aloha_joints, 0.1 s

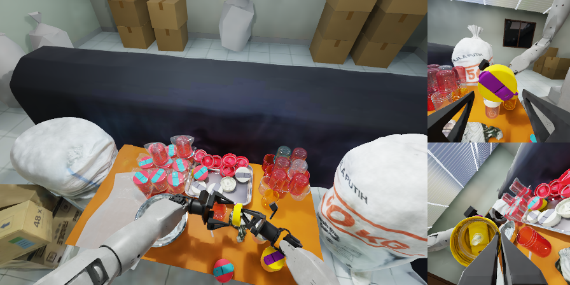R joints 10 -22 24 82 -63 -5 45, 455 -47 210, 59 80 12, 53 -27 -80, 4. L joints 24 30 -59 -63 53 -30 79, 440 7 231, -24 -96 14, -97 25 7, 89. Torso joints -519. Base. Camera 158 60 965, 66 1 -75, 0 -100 0
[0.413, 0.523, -1.025, -1.096, 0.927, -0.521, 1.381, 0.99, 0.172, -0.381, 0.423, 1.432, -1.096, -0.093, 0.789, 0.05, -0.519, 0.000, 0.000, 0.000]

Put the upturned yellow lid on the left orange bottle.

[0.413, 0.518, -1.026, -1.109, 0.917, -0.514, 1.364, 1.00, 0.172, -0.381, 0.423, 1.432, -1.096, -0.093, 0.789, 0.00, -0.519, 0.000, 0.000, 0.000]
